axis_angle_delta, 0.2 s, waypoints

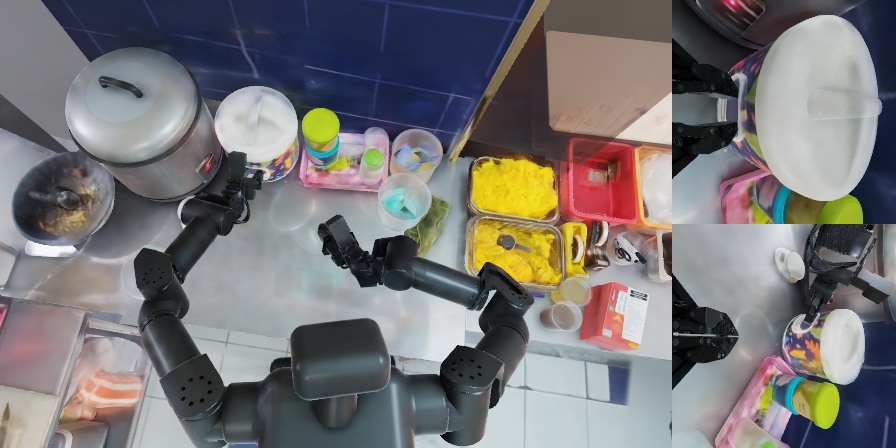R 456 17 231, 63 40 -67, 53 -85 0, 0. L 689 244 136, 70 -11 -70, -16 -99 -1, 30. Camera 67 3 1452, 31 -2 -95, -3 -100 1

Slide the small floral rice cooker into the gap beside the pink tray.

right position: 0.0 0.0 0.0
left position: -0.3 -0.1 0.4; rotation: -0.38 -0.82 0.42 1.2; gripper: 3.1
